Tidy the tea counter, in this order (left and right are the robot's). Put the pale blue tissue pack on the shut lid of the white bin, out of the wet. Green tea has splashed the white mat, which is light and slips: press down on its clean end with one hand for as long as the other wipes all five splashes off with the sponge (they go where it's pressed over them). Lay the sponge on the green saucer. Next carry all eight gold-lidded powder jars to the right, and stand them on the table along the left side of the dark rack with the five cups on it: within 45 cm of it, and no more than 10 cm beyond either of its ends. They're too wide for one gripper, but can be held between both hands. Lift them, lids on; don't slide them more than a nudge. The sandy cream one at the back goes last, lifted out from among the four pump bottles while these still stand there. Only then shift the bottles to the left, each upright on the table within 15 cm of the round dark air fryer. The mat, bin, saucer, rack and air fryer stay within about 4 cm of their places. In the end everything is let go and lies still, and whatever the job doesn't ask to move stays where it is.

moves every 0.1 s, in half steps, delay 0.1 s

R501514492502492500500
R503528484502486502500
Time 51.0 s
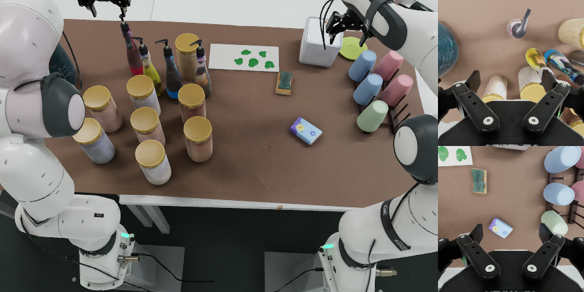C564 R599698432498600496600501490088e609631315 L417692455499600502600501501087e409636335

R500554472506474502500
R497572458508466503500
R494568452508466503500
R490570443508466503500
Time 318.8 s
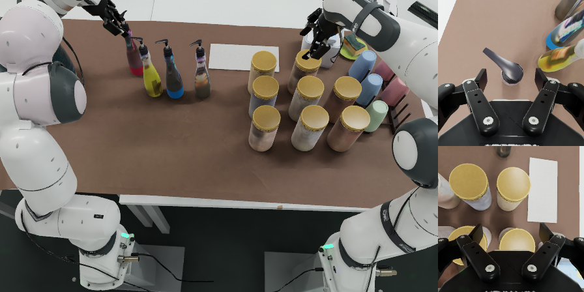C564 R569709441459590512501487599088e608631314 L420717469544589513529499404071e407640343

L504506500
L504506500
L504506500
L504506500502502498460
L502504500500502498460
L500502498500500498460
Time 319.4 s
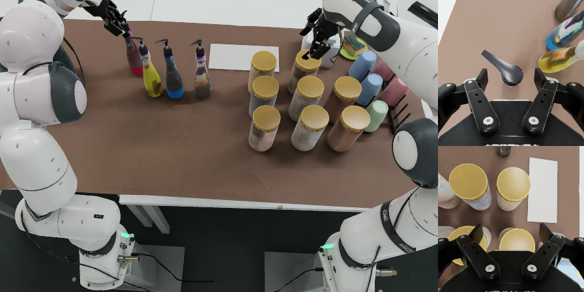C564 R569709441459590512501487599088e608631314 L421717469544589513528500404061e407640343

L498500498500500498460
L498500498500500500463
L498500498500500500466
L498500498500500500466
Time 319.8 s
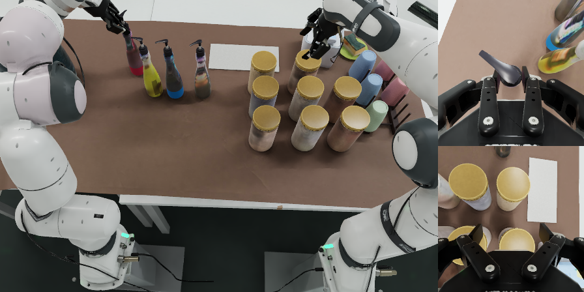C564 R569709441459590512501487599088e608631314 L421718469545588513528500404034e406641343

L498500498500500500466
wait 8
L500478500
L500458500
L487444517500494500490
L479430536500488500490
L456432549500480500490
L438444561498474500490
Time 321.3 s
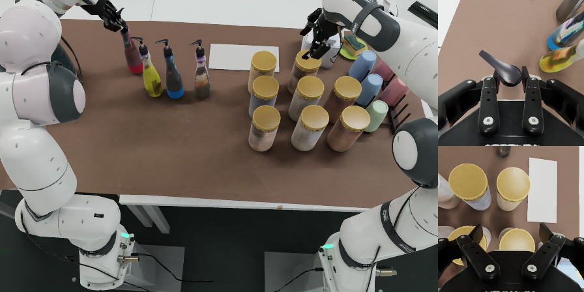C564 R569709441459590512501487599088e608631314 L419715470545588515530500405034e406641343

L427460564496472500490
L418472552496474500490
L415476540496476500490
L414474528498476500490
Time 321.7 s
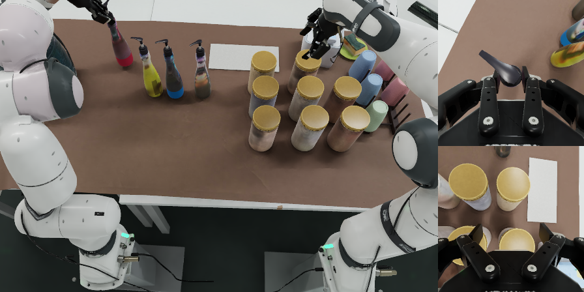C564 R569709441459590512501487599088e608631314 L406713476542588520541501409034e403642346

L440468523498482498490
L439466519498482498490
L437464519498480496490
L425468518498478496490
